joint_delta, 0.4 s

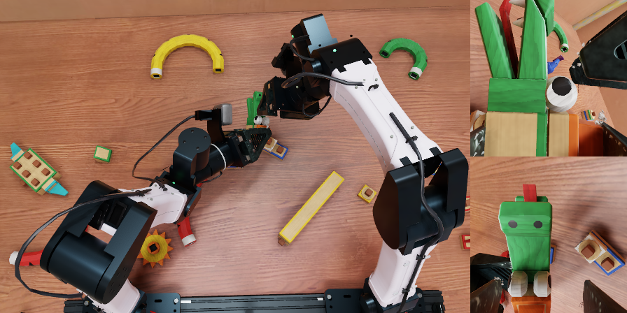R joints 18 114 98 -62 -26 16, 386 -51 160, 6 47 -88, 9 -88 -47, 54. L joints -28 103 34 51 26 -49, 351 -21 127, 55 -79 -27, -33 -50 80, 63. Camera 19 24 908, 34 1 -94, -2 -100 -1

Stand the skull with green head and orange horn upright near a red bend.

R501501502492496498499 L488523472557484476459
